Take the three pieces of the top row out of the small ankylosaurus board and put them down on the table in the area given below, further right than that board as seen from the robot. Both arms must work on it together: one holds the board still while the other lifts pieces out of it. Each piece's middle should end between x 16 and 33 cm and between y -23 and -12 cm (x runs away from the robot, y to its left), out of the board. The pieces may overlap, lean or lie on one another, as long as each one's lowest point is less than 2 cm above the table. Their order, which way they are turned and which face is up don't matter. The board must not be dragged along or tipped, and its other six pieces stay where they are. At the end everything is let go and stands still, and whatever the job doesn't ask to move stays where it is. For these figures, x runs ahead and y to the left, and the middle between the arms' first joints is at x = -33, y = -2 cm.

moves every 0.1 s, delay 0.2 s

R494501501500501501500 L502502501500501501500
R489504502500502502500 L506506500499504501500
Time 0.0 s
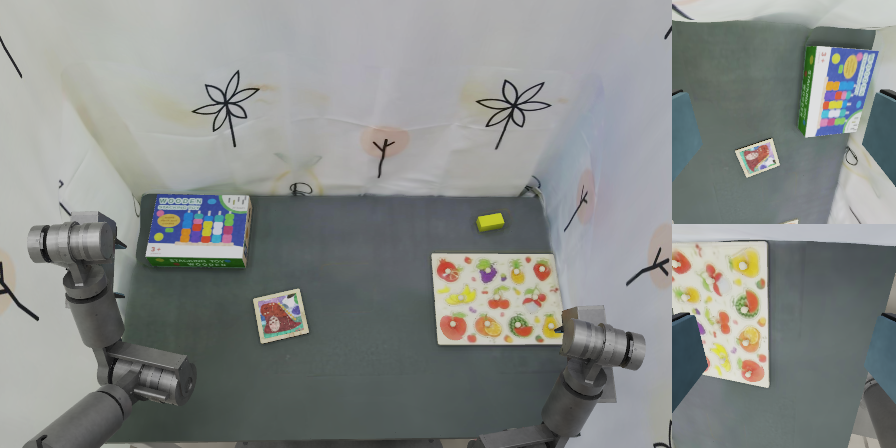C562 R601777329505597524501524403082e576759286 L396751364498596528498472596082e412735314

R487504502500502503500 L507507499499504501500
R487504502500502503500 L506507499499504502500
R486505502500502503500e498503493 L506508499499504502500e494507496
R486505501500502503500e501503493 L506508499499504502500e492507497
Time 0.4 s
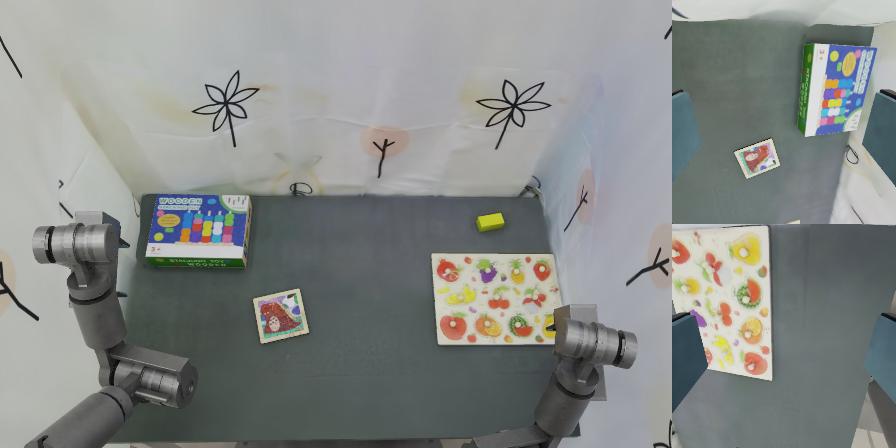C562 R596777331503597525499525403082e573759286 L397752364497596529500471596082e412736314

R488504501500503503500 L505508499499504502500
R488504502500503503500 L507507500499504501500
R487505502500502503500 L507508500499505502500
R487505502500502503500e503503493 L508509499499505502500
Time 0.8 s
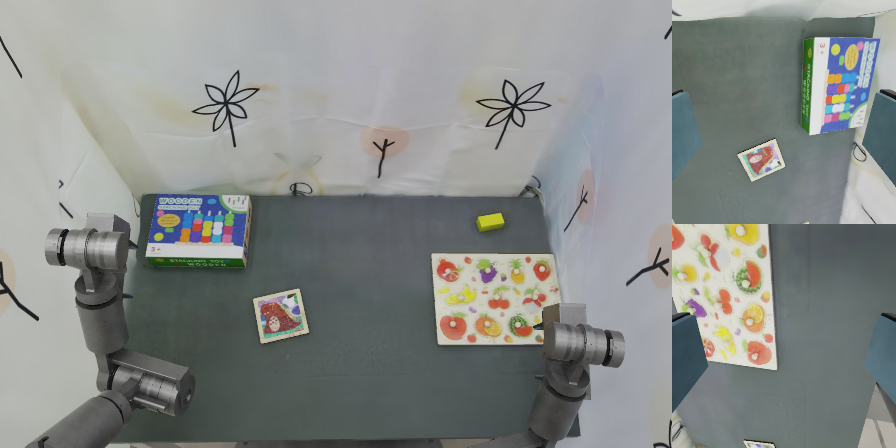C562 R590778332499597525495525403082e571759284 L399754365496596529506471596082e411738312

R487504502500502503500e506504493 L508509499499505502500e492507497
R489504501500502502500 L508509500499505502500e489507497
R487505501500503502500 L507509499499505502500
R490504501 L506507499499504502500
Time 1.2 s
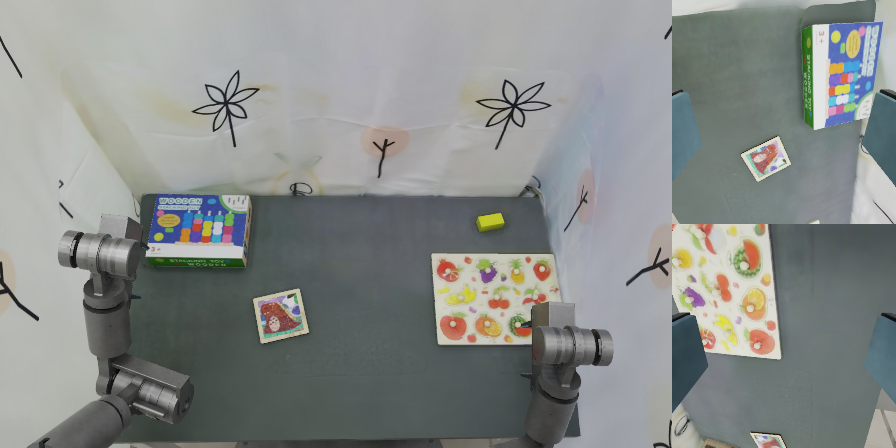C562 R585780333496596526491526404082e570760281 L403756366496595530513471595082e410740311

R491504501499501502500e510504496 L506507499498504502500
R488504502500502503500e513505495 L507509500499505502500
R489505501500503503500 L508509500499505502500e490506497
R488505501500502503500 L508510499499505502500e488505498
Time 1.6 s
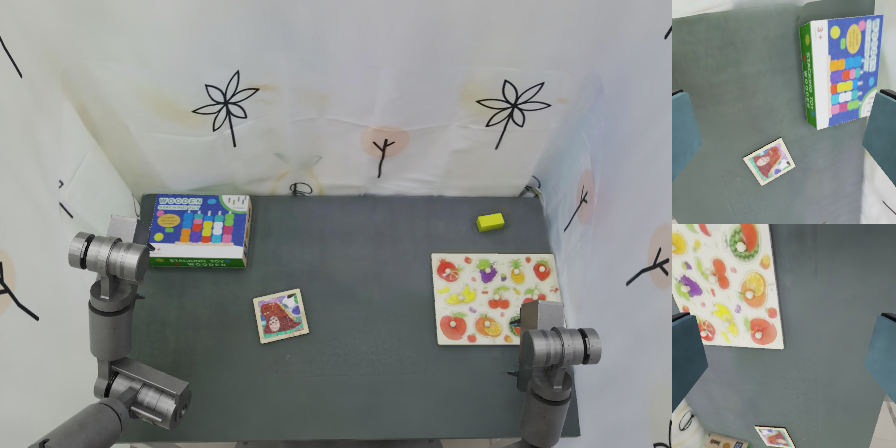C562 R580781334494596526488526404082e569761280 L405758367495595530518471594082e409742310

R487504502500502503500 L506510499499505503500
R491503501e512504497 L506507499499504502500
R490504501500502502500e516505496 L506507499499504502500
R490505501500502502500 L507509499499505502500
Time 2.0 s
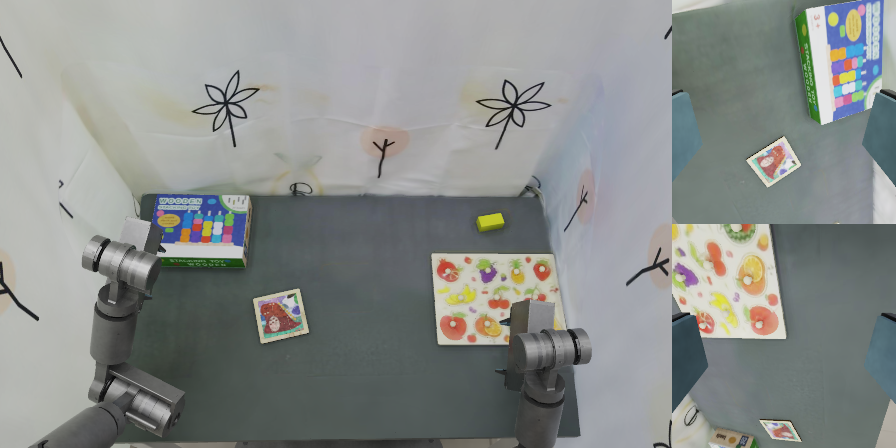C562 R574782335491596527484526405082e569761278 L408761367495595531524471593082e406743309

R487505501500502503500 L508510499499505502500e490503499
R487505501499503503500 L508510499499505502500e488502499
R487504501499502503500e511503498 L506509500499505503500
R490503501e518504499 L505507499499504502500
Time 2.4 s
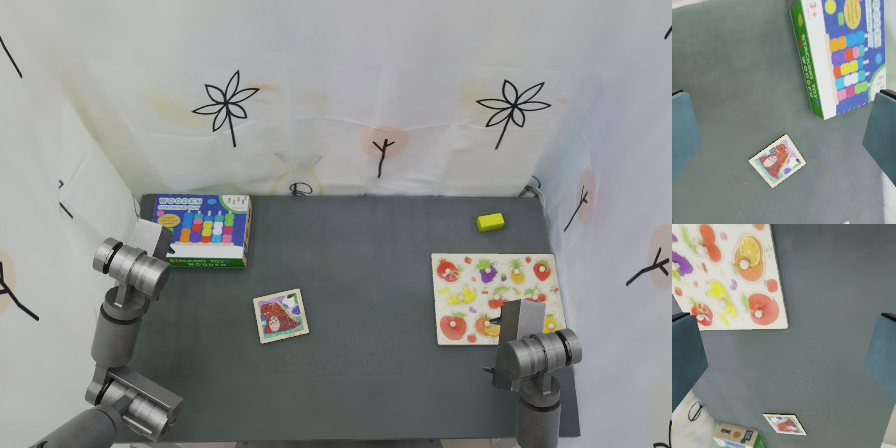C562 R570783336489595528481526405082e571762276 L411763368495595531530471591082e405744309

R494504501500502501500 L506508499499504502500
R489505502500503502500 L507509499499504502500
R487505501500502503500e507502497 L508510499498505502500e493501500
R487505501500502503500e512503498 L508510499499505503500e491501500
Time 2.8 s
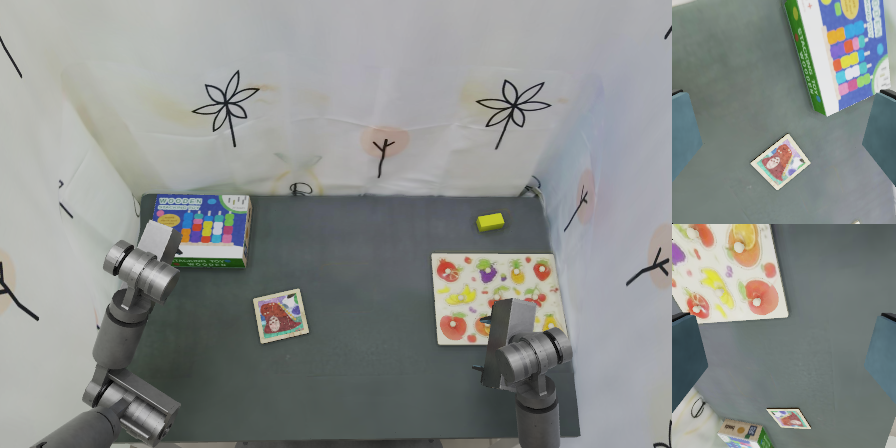C562 R565784337486595528477525406082e574763276 L414766369494594532536472589082e403745308

R489505501500503502500 L506509500499505503500
R491503501 L505507499499504502500
R491504501499501503500e510501500 L505507499499504502500
R488504501499502503500e513502500 L507510499499505502500
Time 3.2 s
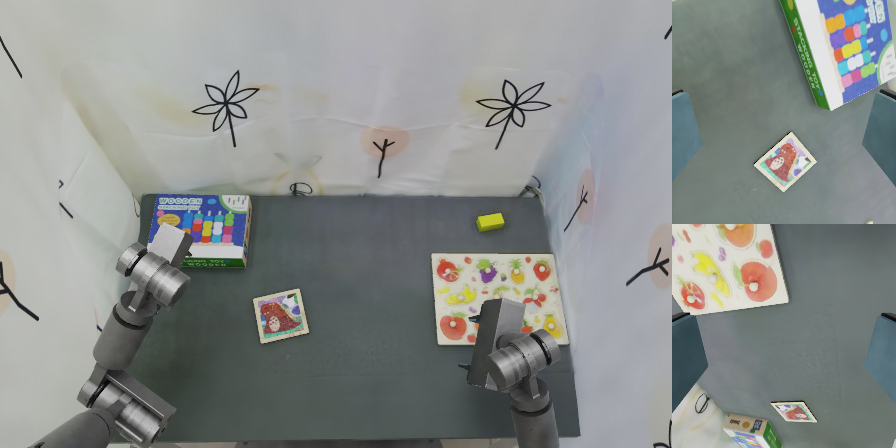C562 R559786338484594530474525407082e576763274 L417768370493594532542473587082e401746308

R489505501500503502500 L507510499499505502500
R488505502500503503500 L508510499499505502500
R487505501500502503500 L508510499499505503500e494500501
R491504501e512501502 L505508498499503502500e492499502
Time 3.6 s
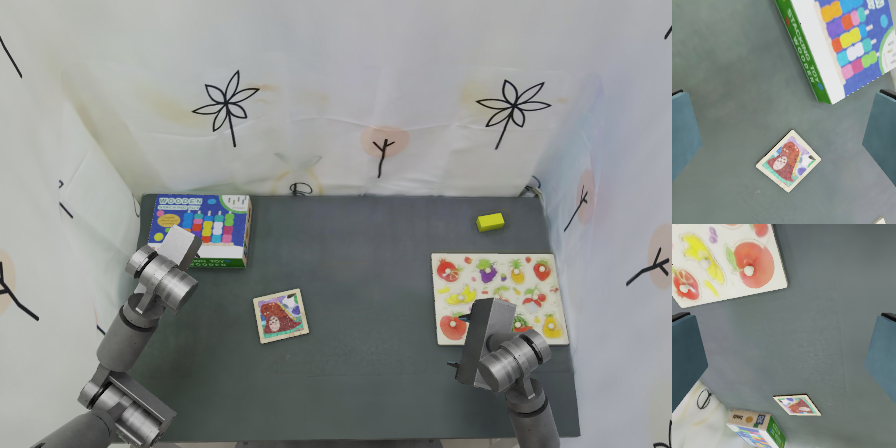C562 R554787339481593530470524408082e578764274 L420771370494594533548474584082e401746307

R491504500499502502500e516501503 L504507499499503502500
R492505502499503502500 L506509499499505503500
R488505502500502503500 L507510499499505503500
R486504501500502503500 L507510499499505502500
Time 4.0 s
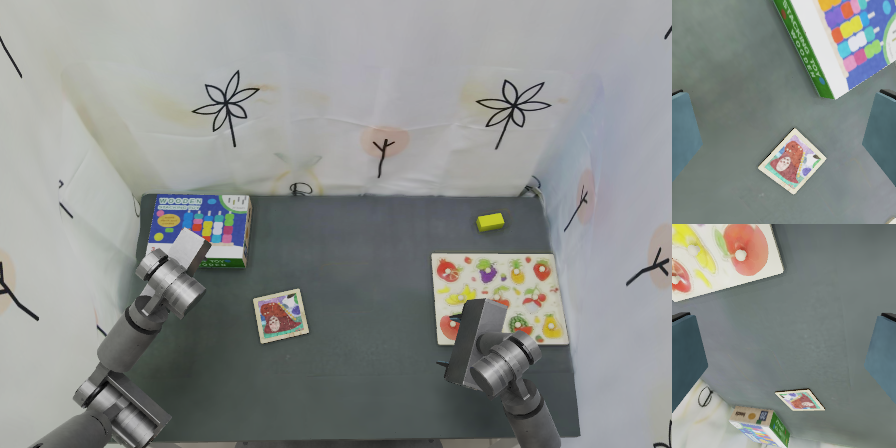C562 R550788340479593531467523408082e580764274 L423773371493594533553475581082e400746308

R487505501500503503500e508500501 L508510499499505502500
R491504501500502502500e514500504 L505508499499503502500
R494504500499501501500 L505508499499504502500
R489504501499502503500 L507509499499505502500e496499502
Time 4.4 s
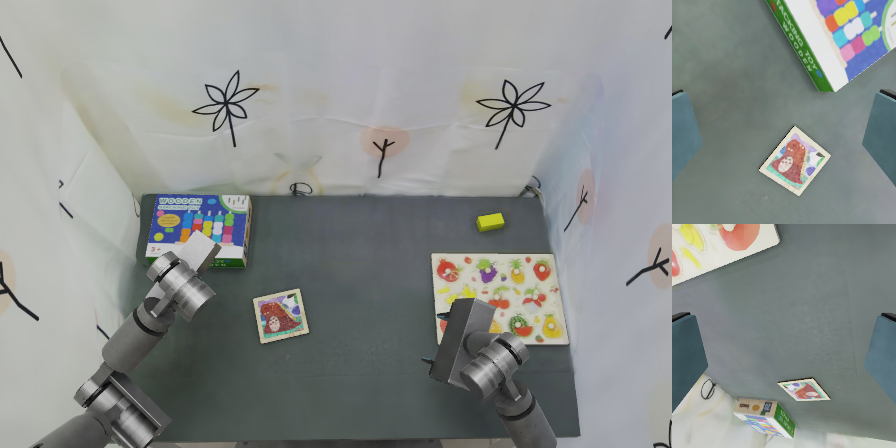C562 R543789341476592532464523410082e580764274 L425776372492594534558476578082e400746308

R487505502500503503500 L508510498499505503500e496498502
R487505502500503503500e507500502 L506509499499505503500
R486505501499502503500e510499504 L507510499499505502500
R493504500 L505507499499503502500
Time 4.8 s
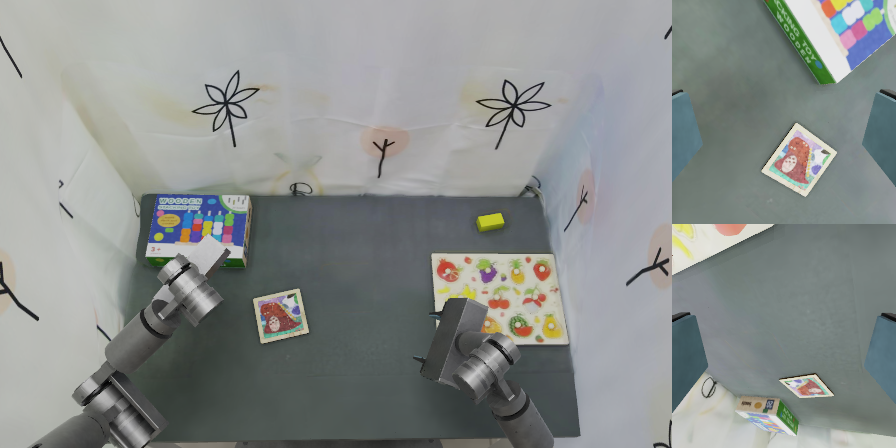C562 R539791343474591533461522411082e580764274 L429779372492593535563478574082e399746308

R492504501500502502500 L505508499499503502500
R488505502500503503500 L507509499499505502500
R487505501499502503500e506499503 L507510499499505503500
R487505501499502503500e508499505 L507510499499505503500
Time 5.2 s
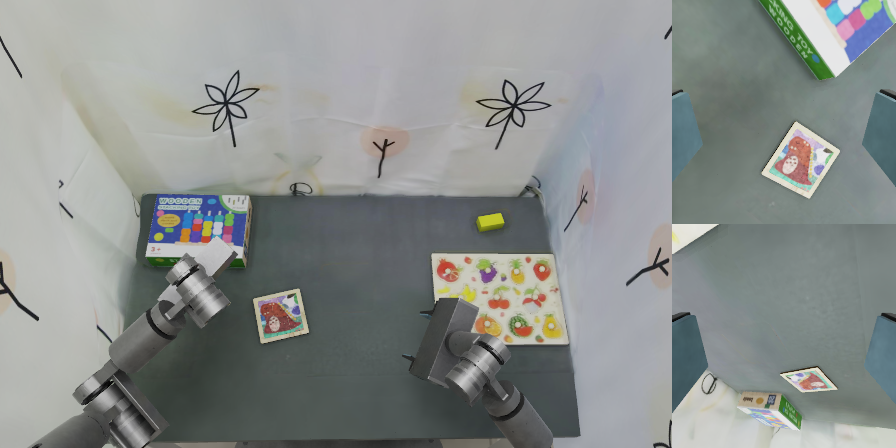C562 R534792344472590535458521412082e581764275 L431781373492593535567479571082e400746308

R489505502500503503500 L507510499499505502500
R492504500 L505508498499503502500
R491504500499501502500 L505508498499503502500
R489504501499502503500e505499504 L507509499499505502500
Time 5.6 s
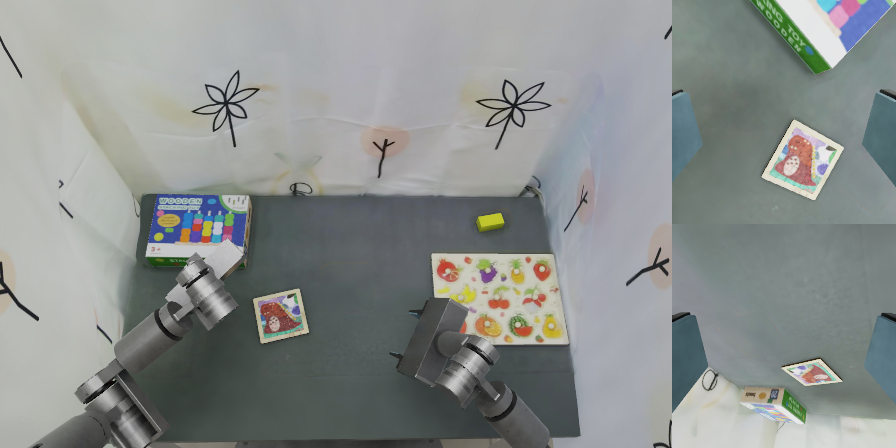C562 R529793345470588536455520413082e582763276 L434784374491593536572481567082e400746308

R487505501500503503500e506499505 L507510499499505503500
R489506502500502502500 L507510499499505503500
R488505501499502503500 L508510499500505502500
R492503500499502502500 L505508498499503502500
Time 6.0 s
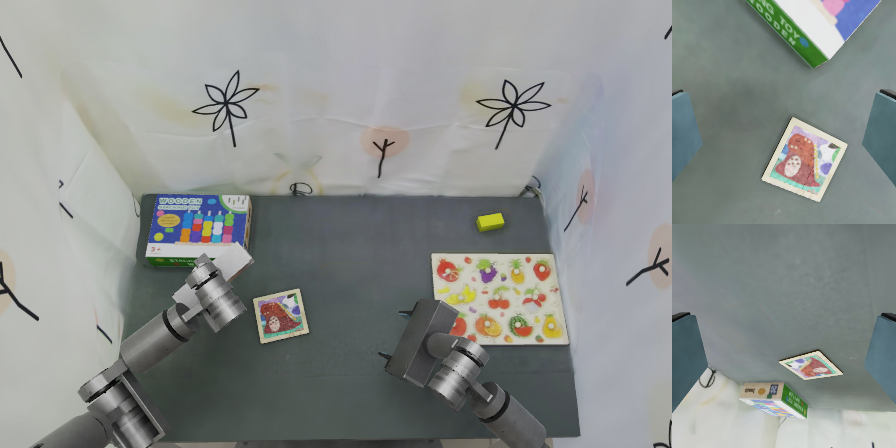C562 R524794345467587536452518414082e582763277 L436786374491593536576483563082e401746308

R491504501500502502500 L505508498499504502500
R488505502500503503500e505498505 L506509499499505502500
R487506501499503503500e506498507 L506511499499505503500
R490505502500502502500 L507510500500505503500
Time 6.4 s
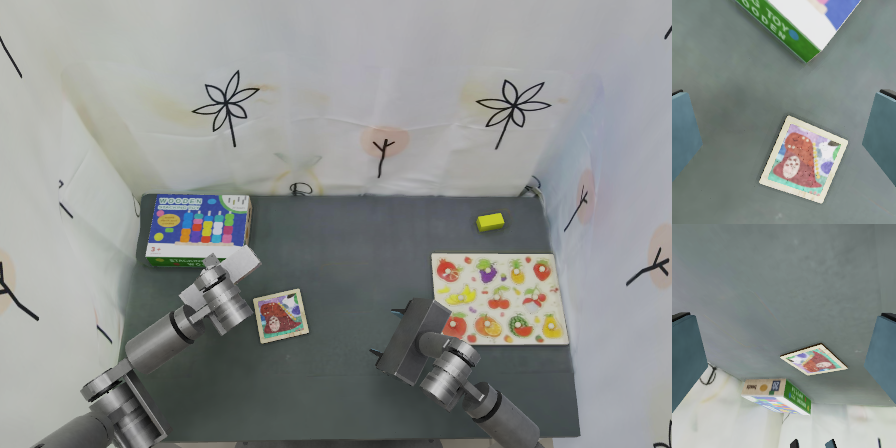C562 R519796347465586538449517416082e580763277 L439789375491592538580484558082e403746308

R488505501500502503500 L507510499499505502500
R491504500 L505508498499503502500
R491504500499502502500e502498506 L505508498499503502500
R488505502499503503500e503497507 L507510499499505502500
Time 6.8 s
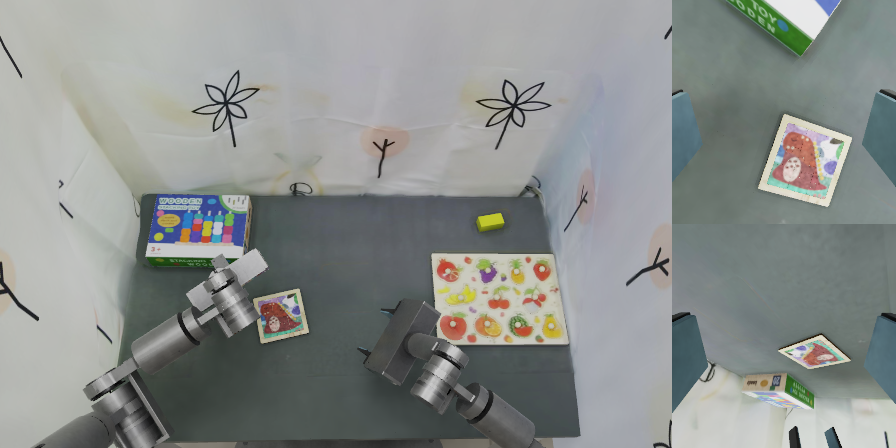C562 R514797348463584539446515417082e581762278 L442792376491592538584486553082e404745309

R488505502500502502500 L507510499499505503500e509504495
R488505502500502502500 L507510499499504503500e511504495
R488505501499502503500 L508511498499504502500
R492504500499502503500 L505508498499504502500
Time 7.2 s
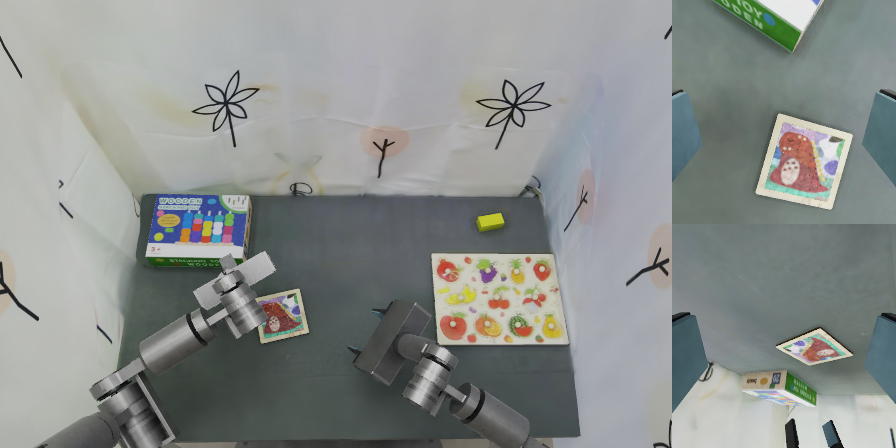C562 R509798349462583541444514419082e580761280 L445794377491592539587488548082e406745308

R492504501499502502500e504498506 L504508498500504502500
R488506501499503502500e503497508 L505509499500504502500
R489506503500503502500 L506511498499504503500
R488505502500502503500 L506510498499505503500
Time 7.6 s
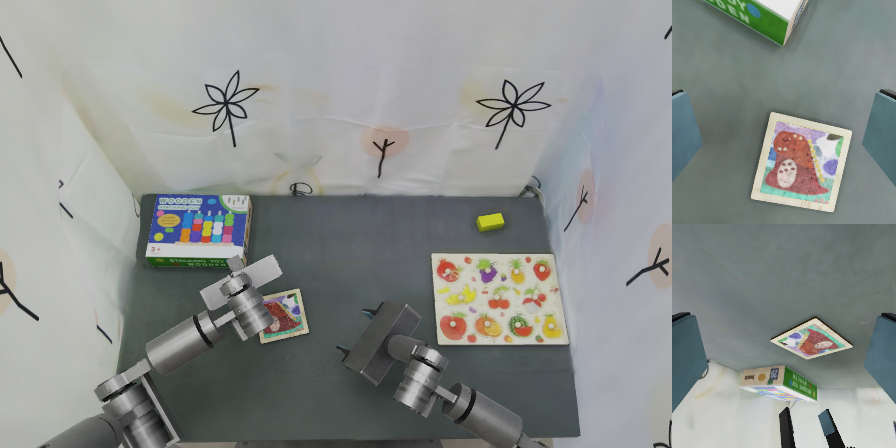C562 R503799350460582541441512420082e578761281 L448797377491591540589490543082e408746308

R487505501500502503500 L506510499499505502500
R492505500499502502500 L504508498499503502500e508503495
R491505500499502503500e503497508 L504507498499503502500e509504494
R489505502499502503500e503496509 L506508498499503501500
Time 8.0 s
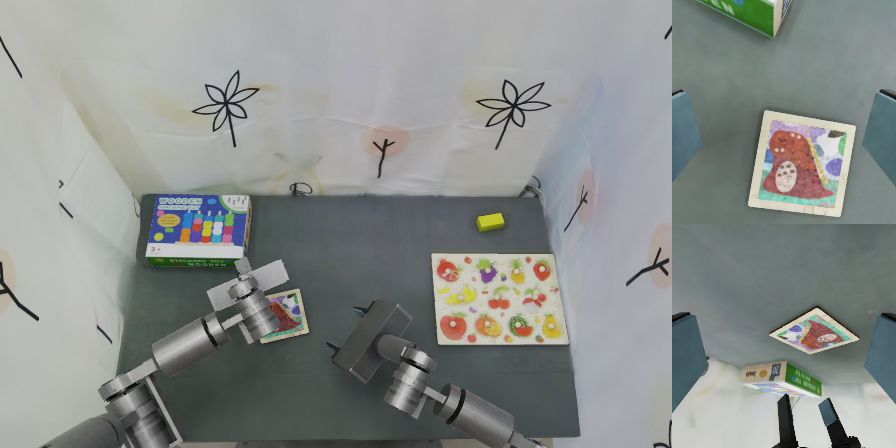C562 R499801351459580544439511422082e577760281 L451800378491591541592492538082e410746308

R489505502500502502500 L505509498499503502500
R488505502500503503500 L505509498499504502500
R487506501499502503500 L505509498499504502500
R492505500e501496508 L503508498499502502500
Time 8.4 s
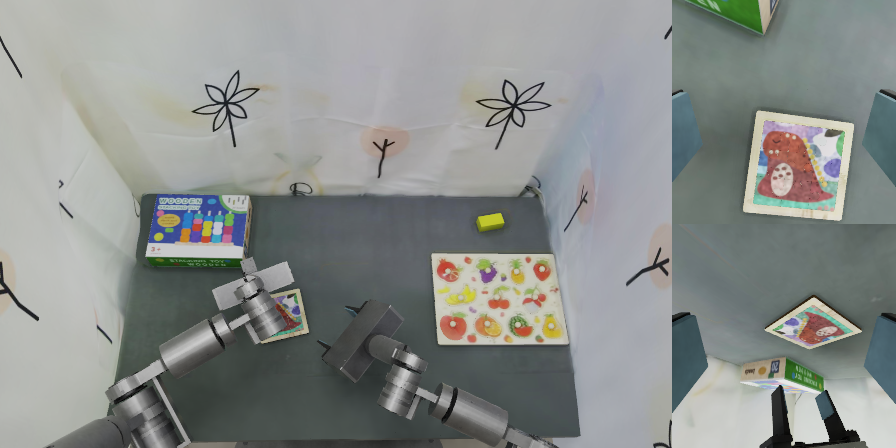C562 R494802352457578545436509423082e576759283 L453802378491591541593493535082e412746307

R492504500499502502500e502496509 L503507498499502502500
R491505503500503502500 L503507498500503502500
R487506502500503503500 L503507498500503502500
R487506501499502503500 L504508497499503502500
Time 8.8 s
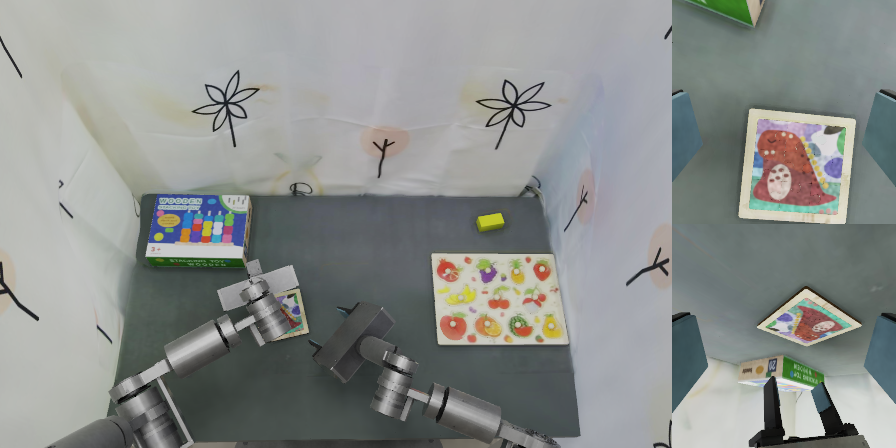C562 R489804353456577546434507425082e574758285 L455805378491591541595495531082e414745307

R488506501499502503500e496496506 L504508498499503501500
R492505501499502502500e501496508 L502507498e506503495
R493505501500502502500 L501506498499502502500e507503495
R491505502500502503500 L503507496499502502500
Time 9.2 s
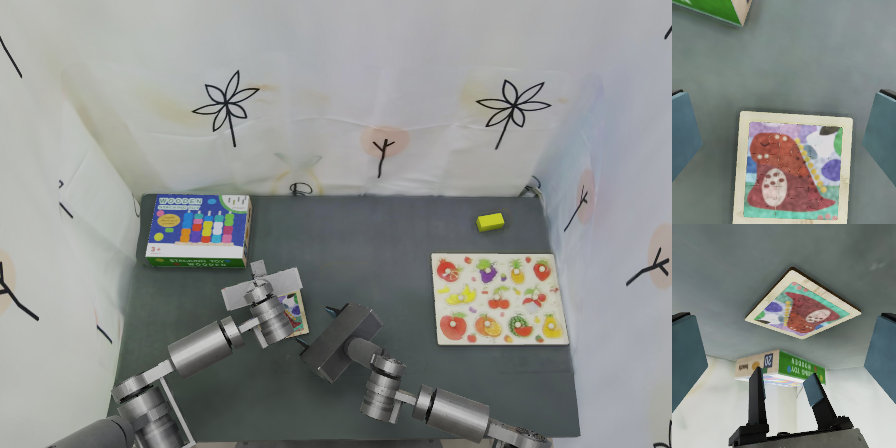C562 R483805354454575547432504427082e571757286 L456806379491590542596496528082e415745307

R491506501499502502500 L503507497499502501500
R492506501499502502500e496495507 L502507498
R492505500499502502500e499495508 L502506498499502501500
R495505501 L502506497
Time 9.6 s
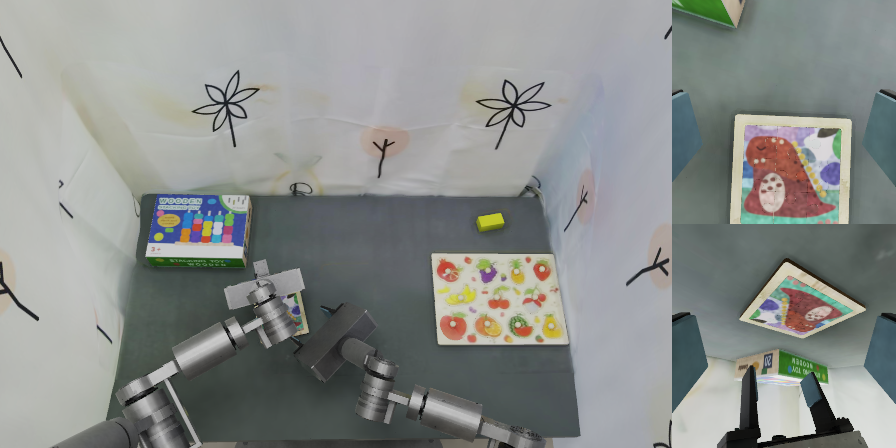C562 R479807355453573549430503428082e568755286 L457808380491590542596497526082e417745306

R494504500499502502500 L501506497499502502500
R494504500 L501506497
R495505500e499496506 L501506497
R496504500499501501500e501495508 L500506497
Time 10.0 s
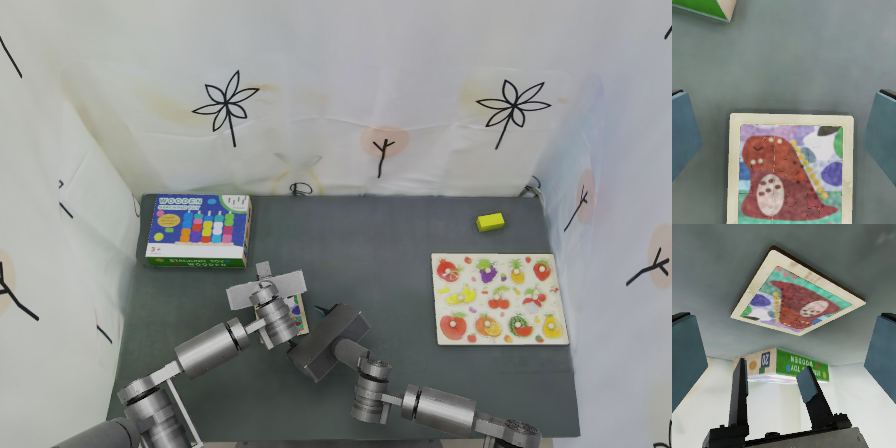C562 R477808356452572550429502430082e567754288 L458809379491590542597498524082e418745306

R498503501 L500506497
R498504501500501501500 L500505498500502501500
R497504500 L500505498
R498503499499502501500e501497506 L500505497
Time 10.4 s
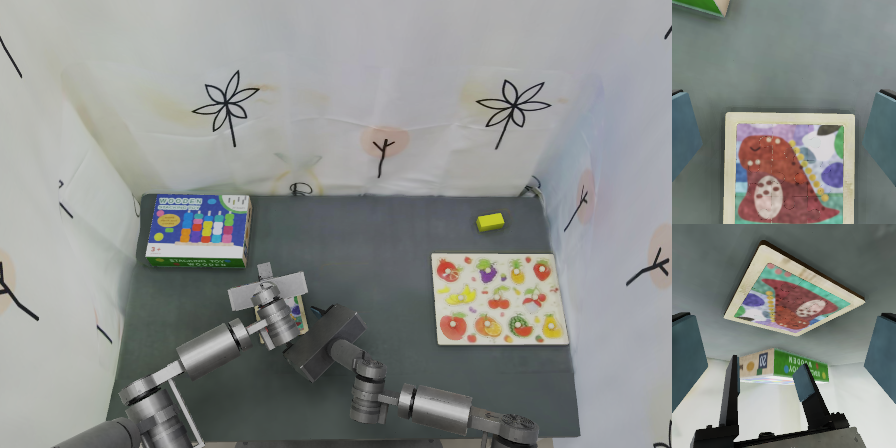C562 R475809356452572550429501430082e566752290 L459811379491590542597498524082e418745306

R498503499e502496508 L500504497
R500503501 L500504497
R499504500 L500503497
R499504500499501502500 L499503497
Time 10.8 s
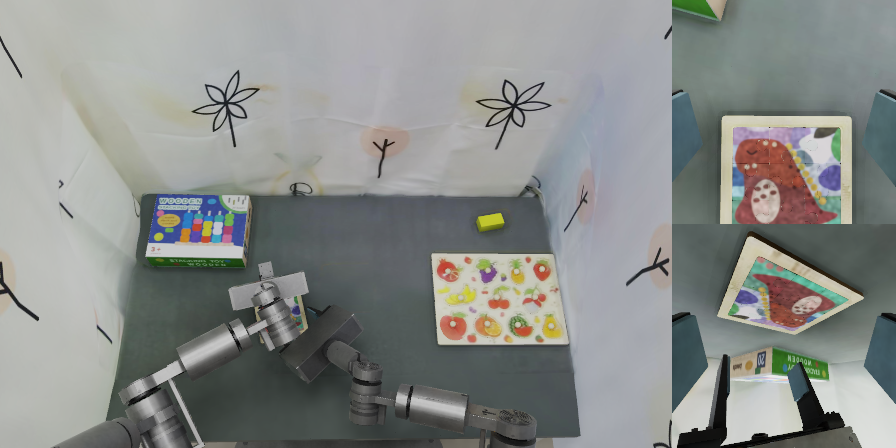C562 R473810356452571551428501431082e565751292 L459811380492590543597498523082e418745306

R499503499 L499503497
R500503500e502496507 L500502498
R499504500e502495508
R501503501
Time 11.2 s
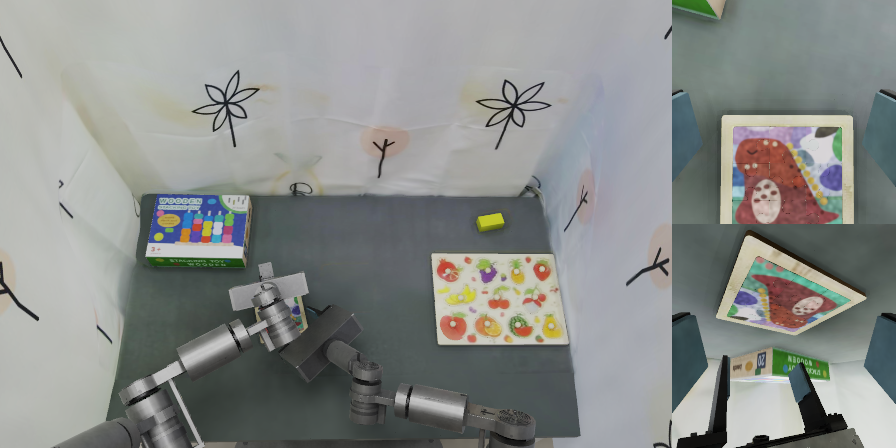C562 R472811356451571551428499431082e565751292 L459811380492590543597498523082e418745306

R500503499
R499504499
R500504500
R499503500499501501500
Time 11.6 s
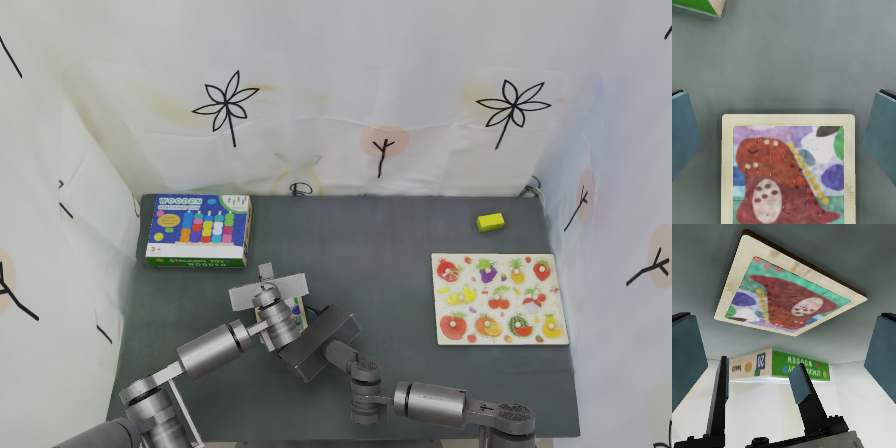C562 R472811357451571551428500431082e565750294 L459811379492590542597499522082e418745306

R499503499e501496506
R500503499e502496506
R502502501
R502502499
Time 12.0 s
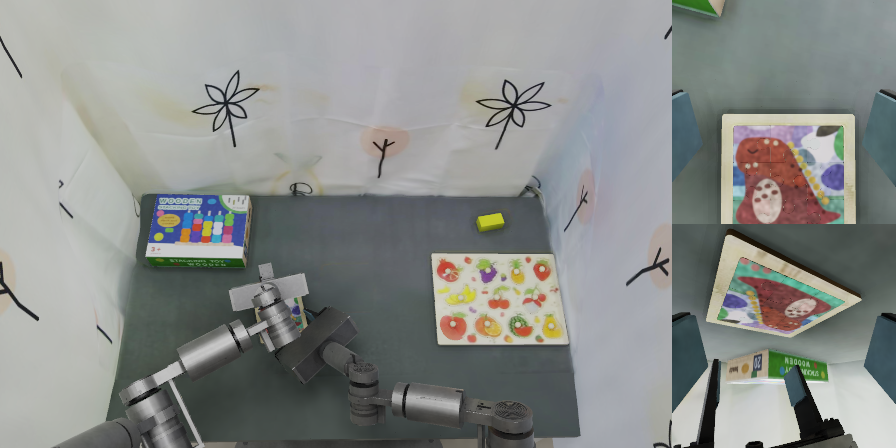C562 R470812356451570551427499431082e564749294 L459811379491590542597499522082e418745306

R501502499
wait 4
R501504504500501500467 L500502500500500500491
R501508508500501500467 L501504501500500500491
R501508508500501500482 L501505501
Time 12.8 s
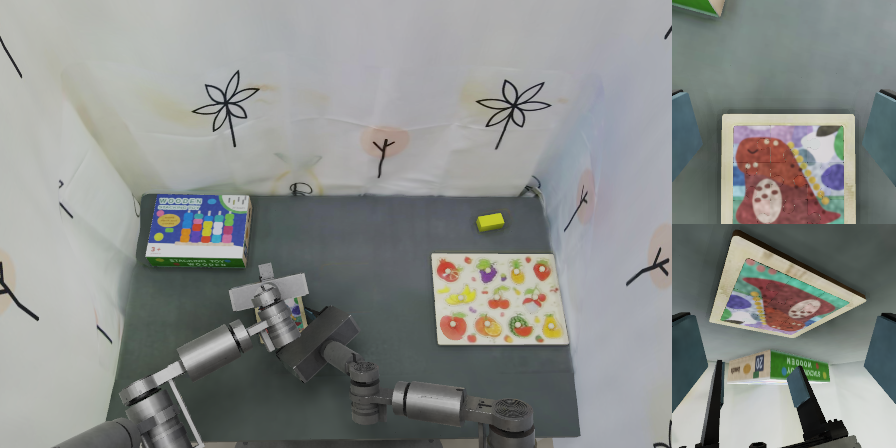C562 R471813357451571551427499432075e564748295 L459812379491590542597499522080e418745306

R501507507500501500460 L500504501500500500484
R500507506500500500461 L500503501500500500484
R500506505500500500477e496495505 L500503501500500500493
R500506505500500500494e497495505 L500503501
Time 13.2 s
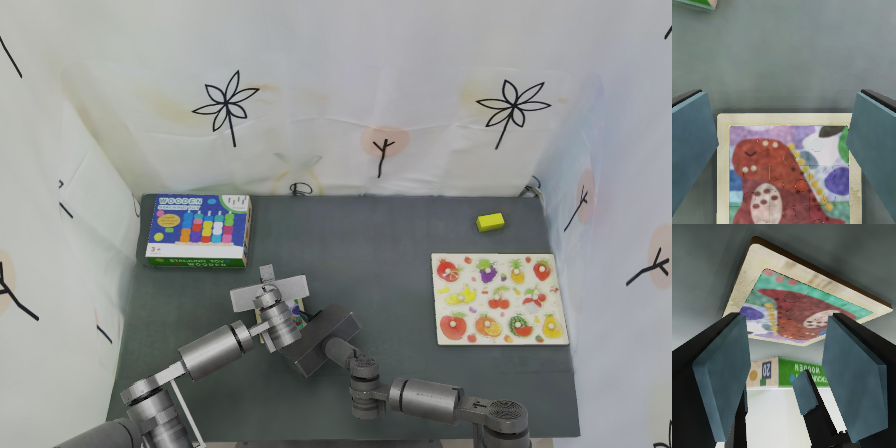C562 R472816360452571552426499433028e562748295 L459814379491590542598499522063e419745306

R501504504 L500502501
R501503503 L500503501500500500485
R500505503 L500504501500500500485
R500505502 L500504501500500500494
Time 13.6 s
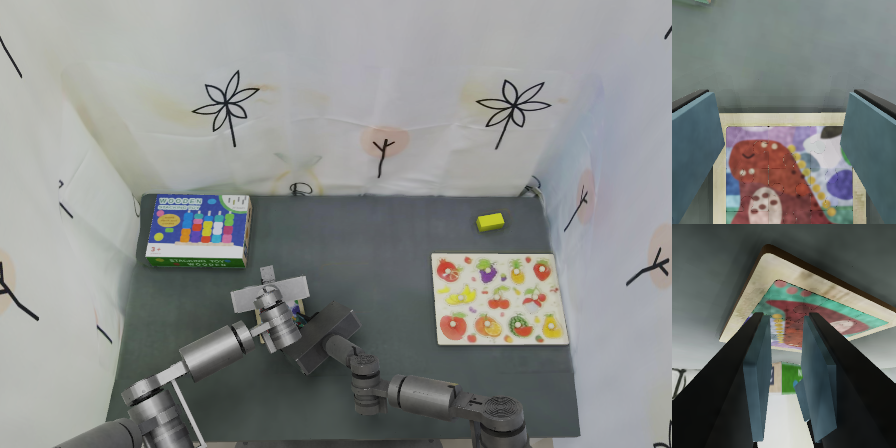C562 R472819362452571552426499432014e560746295 L459815379491590542598499522055e419745306

R500504501 L501503501
R500503501 L500503501500499500490
R500502500e500496505 L500503501500499500490
R500502500e501496506 L500503501
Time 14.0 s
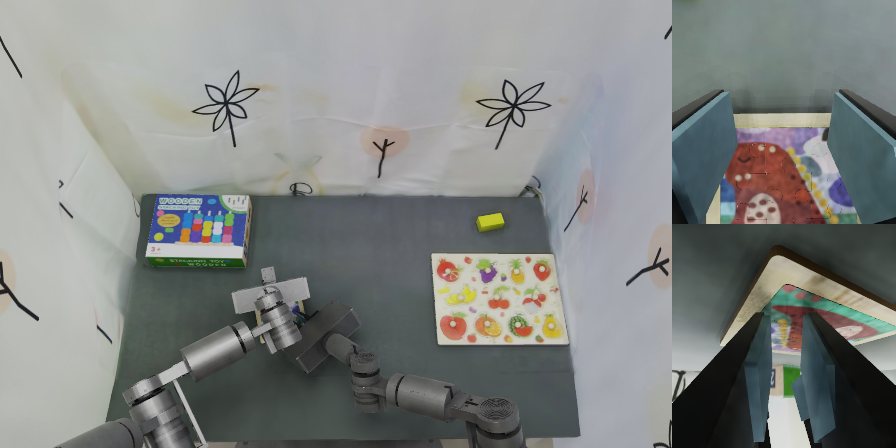C562 R472820363452570552426499432014e558746295 L459817380491591542598499522043e420745306

L500503501
L500503500
R500501500 L500503500
L500503501
